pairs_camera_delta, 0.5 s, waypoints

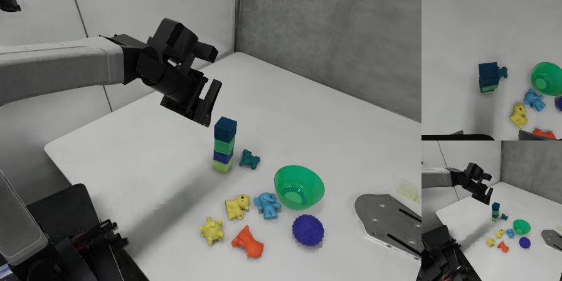R -40 -55 631, 43 16 89, 80 40 -45, 74. Camera 718, 0 -73 -69

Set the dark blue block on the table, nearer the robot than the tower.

position x=+60 y=+2 z=+100 rotation rx=-5.2 ry=-9.3 rz=-2.3
